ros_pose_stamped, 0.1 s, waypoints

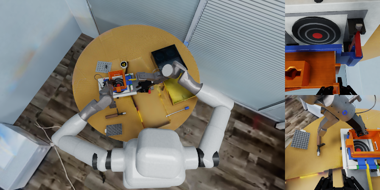R 401 70 243, -12 70 -71, 99 16 -1, 18. L 509 268 141, 69 11 -71, -16 99 0, 8. Camera 38 52 1227, 31 -1 -95, -2 -100 0
right_pose: {position: {x: 0.4014, y: 0.0701, z: 0.2427}, orientation: {x: -0.601, y: -0.701, z: -0.247, w: 0.294}}
right_gripper: {position: 0.0185}
left_pose: {position: {x: 0.5090, y: 0.2684, z: 0.1411}, orientation: {x: -0.073, y: 0.922, z: 0.028, w: 0.378}}
left_gripper: {position: 0.0083}

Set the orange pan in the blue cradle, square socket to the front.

right_pose: {position: {x: 0.4015, y: 0.0701, z: 0.2426}, orientation: {x: -0.603, y: -0.702, z: -0.245, w: 0.289}}
right_gripper: {position: 0.0175}
left_pose: {position: {x: 0.5097, y: 0.2700, z: 0.1343}, orientation: {x: -0.075, y: 0.924, z: 0.026, w: 0.374}}
left_gripper: {position: 0.0000}
